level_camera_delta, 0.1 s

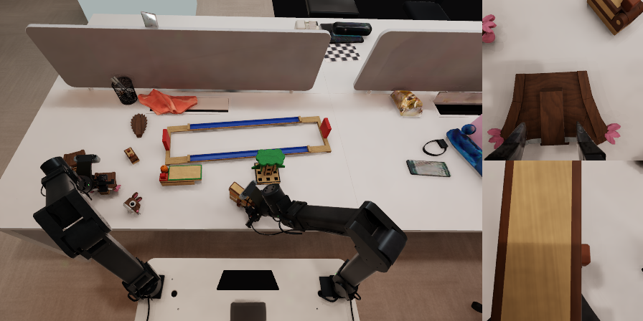R 46 889 368, -58 70 42, 59 0 81, 31. L -505 853 428, -3 87 49, 100 0 7, 45. Camera 915, 2 85 53, 100 -2 0

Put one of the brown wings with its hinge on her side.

R500500500500500500469 L500505504500500500499
